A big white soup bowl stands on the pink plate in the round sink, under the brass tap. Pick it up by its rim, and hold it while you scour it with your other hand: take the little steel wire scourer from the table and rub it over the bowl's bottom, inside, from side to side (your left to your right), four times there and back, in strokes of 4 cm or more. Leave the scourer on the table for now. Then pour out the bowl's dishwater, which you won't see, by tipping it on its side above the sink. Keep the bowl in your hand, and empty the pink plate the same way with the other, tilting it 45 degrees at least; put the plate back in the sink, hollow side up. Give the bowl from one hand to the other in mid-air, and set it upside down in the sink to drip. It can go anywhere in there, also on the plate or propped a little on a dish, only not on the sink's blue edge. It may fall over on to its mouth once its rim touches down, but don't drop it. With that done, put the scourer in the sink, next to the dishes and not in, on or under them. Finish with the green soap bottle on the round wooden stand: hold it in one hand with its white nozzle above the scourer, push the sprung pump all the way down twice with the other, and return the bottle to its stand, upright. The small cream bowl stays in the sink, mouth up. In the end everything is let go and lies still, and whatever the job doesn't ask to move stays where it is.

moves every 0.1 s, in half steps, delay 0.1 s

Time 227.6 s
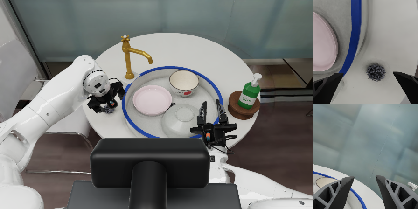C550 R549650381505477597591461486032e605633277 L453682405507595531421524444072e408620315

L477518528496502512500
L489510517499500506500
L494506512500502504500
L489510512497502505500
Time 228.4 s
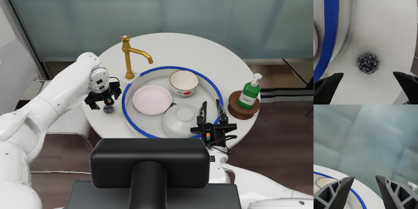C550 R549650381505477597591461486032e605633277 L446687411498596527418514445072e414617321

L493506510
L495506511498502504500
L496502507
L503500504
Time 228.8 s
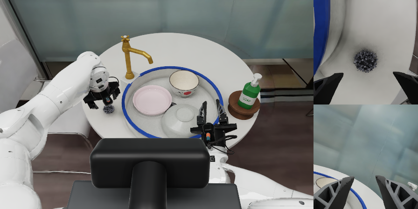C550 R549650381505477597591461486032e605633277 L445688412497597526417512445072e416616322

hold
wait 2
L501518507
L501536512
L499548511
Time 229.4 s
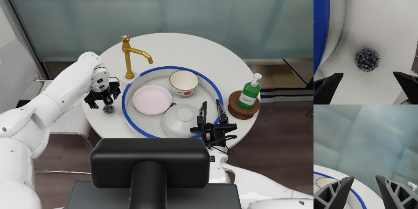C550 R549650381505477597591461486032e605633277 L445691414497596526417512446072e418616323

L501552512
L501550512
L502548510
L502528505500500500460
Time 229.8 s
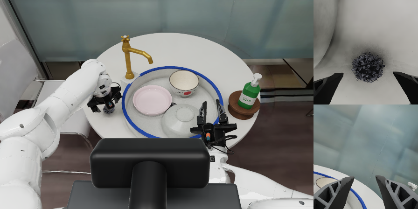C550 R549650381505477597591461486032e605633277 L444701417497596526417512446072e424618325

L502510501500500500460
L502502501500500500460
L500500500500500500461
L500500500500500500470
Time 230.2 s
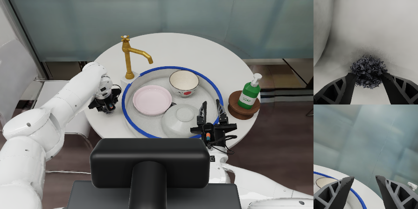C550 R549650381505477597591461486032e605633277 L444703417497596526417512446031e425619325

L500500500500500500470
L500500500500500500470
L500470500
L500440500
R505502503501502503500 L506422505503502499490
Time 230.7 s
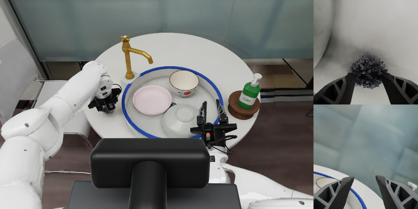C550 R549650381505477597591461486032e605633277 L445698416496597525417511446031e424617325

R512504508500504504500e493512492 L512422504503506499490
R512504511500504504500e493512492 L515428501501506498490
R528512521499510511500 L532440498501514498490
R543518535496518516500 L550450494503524499490
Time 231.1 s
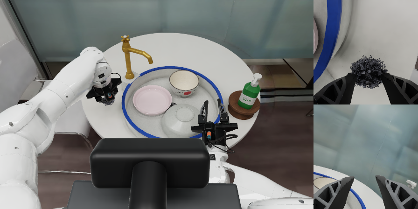C550 R553652383510479597592465483032e603635277 L448684416498597526414511451031e420613325

R543514535497518514500 L551460492502524501490
R542510537498516517500 L552466490500524500490
R550516539499520520500 L561468486500526500490
R541510534501516516500e475524505 L556474488501522498490
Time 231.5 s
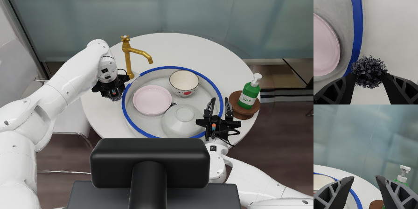C550 R562656391526484595593476471032e600639279 L460677413503597526406511467031e420612326

R541514530499516515500e477522502 L556484483501524498490
R552522526495518518500 L562492475500528500490
R543518522497516514500 L558496478500524500490
R540512518501514512500 L556508474500522500490e504490504
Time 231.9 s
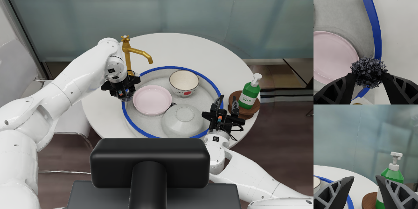C550 R570660396536488592591484462032e596642280 L469675410507597525402512482031e421611327

R544518515500514513500 L558516469500522500490e503492504
R546518515498514513500 L557518468500522500490
R543516513498514513524e486514497 L555524467500522500490
R538512510499512511524e487514495 L551528465500520500490
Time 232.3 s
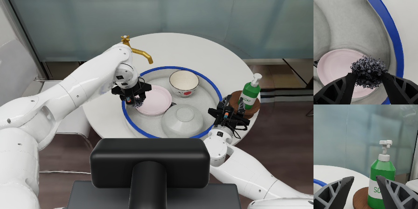C550 R580664399547493588588492453042e594644281 L482679403511596524401512499031e423611327

R532516503499510511514 L545528469500518500490
R526514502498508508500 L537522476500514500490
R513508502 L521512486500508500490
R510504503501502503517 L517508488500508500490e501490503
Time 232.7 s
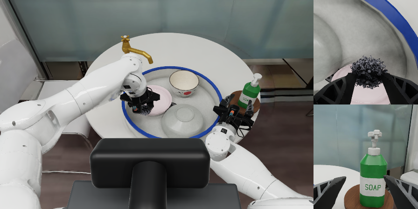C550 R585667400552497585585496448056e592645281 L489683399513596523401511509031e424613327

R514504503501504503517 L517510488500508500490e500490504
R514504503500504504510 L516508490500506500490
R512502504 L515506492
R510500503501502503500 L515506492501504498490
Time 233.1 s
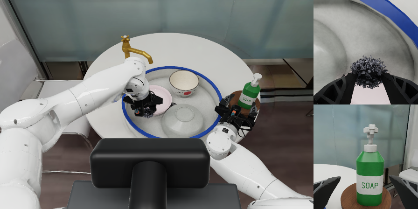C550 R587668400553499585585498447072e592645281 L491685397514597522401511513031e425612327

R510502503501504503500 L513506491500506500490
R510502503 L512506490
R510500503501504503500 L513506491500506500490
R508500502 L508506493e500488504
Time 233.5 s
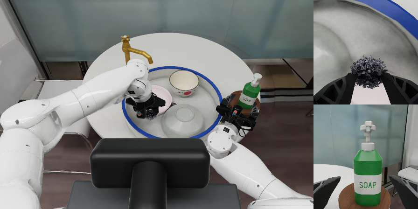C550 R588669400555500584584499445072e591645281 L494686395515596522402512516031e425613328

R504498502 L504504496e498486504
L499496502
L499496502
hold
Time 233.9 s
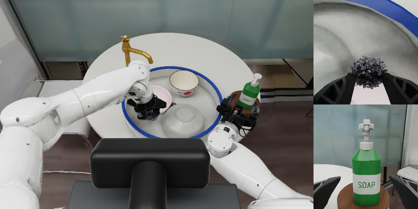C550 R589669400555500583583499445072e591646282 L495687395515596521402511518031e426612328

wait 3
L500518500
L500536500
L499546497
L502540496
